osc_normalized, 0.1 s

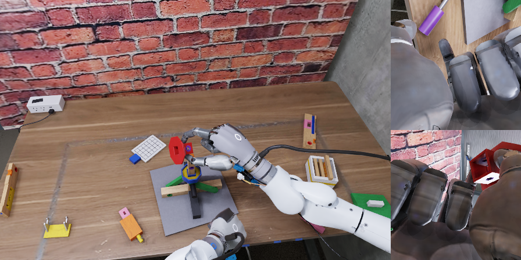R 453 27 310, 28 86 -42, -79 -4 -61, 25, tips -56 -148 230, -55 -183 230, -26 -147 133, -5 -150 127, 11 -158 120. L 293 -55 56, 32 26 -91, 73 -68 6, 34, tips -74 147 217, -73 190 217, -34 149 119, -14 153 120, 4 157 115. Camera 41 66 873, 64 -10 -76, -15 -99 0

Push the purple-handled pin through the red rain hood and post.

[0.000, 0.000, 0.000, 0.000, 0.000, 0.000, 1.00, 0.000, 0.000, 0.000, 0.000, 0.000, 0.000, 0.000, 0.000, 0.000, 0.000, 0.000, 0.000, 0.000, 0.000, 0.000, -0.003, -0.012, -0.016, 0.028, -0.005, -0.018, 0.30, 0.000, 0.000, 0.000, 0.000, 0.000, 0.000, 0.000, 0.000, 0.000, 0.000, 0.000, 0.000, 0.000, 0.000, 0.000]
